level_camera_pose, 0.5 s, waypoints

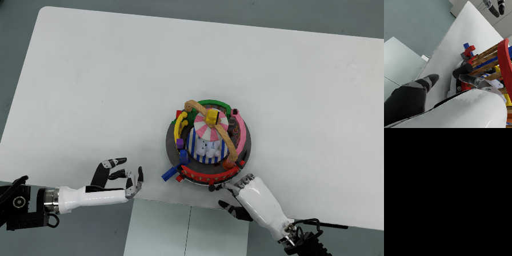R 59 747 47, -88 46 11, -21 -58 79, 32, tips -25 134 201, -32 181 214, -39 127 163, -60 130 156, -82 134 150. L -153 679 116, 38 48 79, 86 13 -49, 33, tips 28 112 189, 30 182 200, 37 127 148, 58 132 142, 80 136 135. Camera 773, -1 96 29, 100 1 0
R515687262412546511479442579032t500500500i500500500m500500500r500500500l500500500 L462670279538548579586513451033t500500500i500500500m500500500r500500500l500500500

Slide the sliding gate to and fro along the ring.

R512687262411545511480441578036 L462670279538548579586513451038
